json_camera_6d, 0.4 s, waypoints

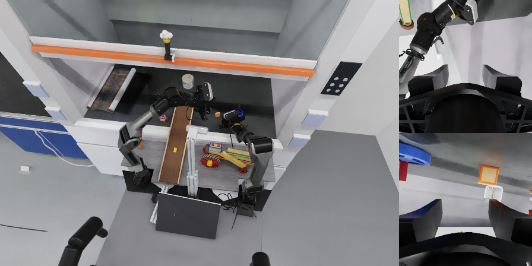R 172 -101 1342, -25 -52 82, -93 35 -6, 58. L 65 -128 1006, 76 6 64, -15 -95 28, 55. Camera 1108, 1 -58 -82
{"right": {"position": [0.172, -0.101, 1.342], "rotation": [0.253, 0.777, 0.576, -0.934, 0.351, -0.063], "gripper": 0.058}, "left": {"position": [0.065, -0.128, 1.006], "rotation": [-0.628, 0.310, 0.714, -0.153, -0.949, 0.276], "gripper": 0.055}}

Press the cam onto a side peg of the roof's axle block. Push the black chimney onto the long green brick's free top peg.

{"right": {"position": [0.141, -0.101, 1.358], "rotation": [0.143, 0.835, 0.532, -0.946, 0.272, -0.173], "gripper": 0.057}, "left": {"position": [0.047, -0.175, 0.960], "rotation": [-0.512, 0.340, 0.789, -0.303, -0.931, 0.205], "gripper": 0.056}}
